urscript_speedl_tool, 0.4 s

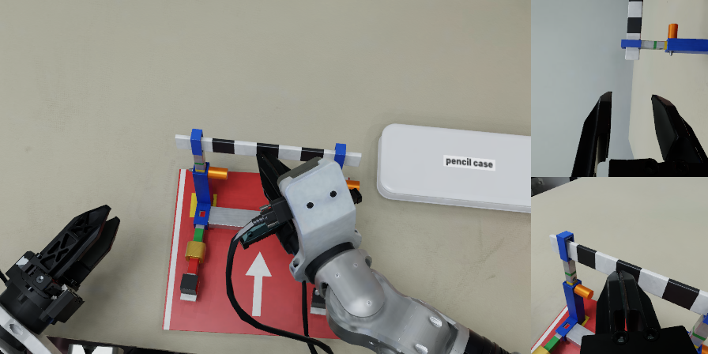R 0 552 222, -47 21 86, 88 0 48, 0. L -150 548 160, 64 0 77, -1 100 0, 35. Camera 689, 0 94 35, 100 0 0

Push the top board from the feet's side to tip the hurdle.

speedl(in_tool([-0.005, -0.015, -0.020, 0.00, 0.00, 0.00]), a=5) # right
rq_move(255) # right
speedl(in_tool([0.000, 0.000, 0.000, 0.00, 0.00, 0.00]), a=5) # left
rq_move(147) # left
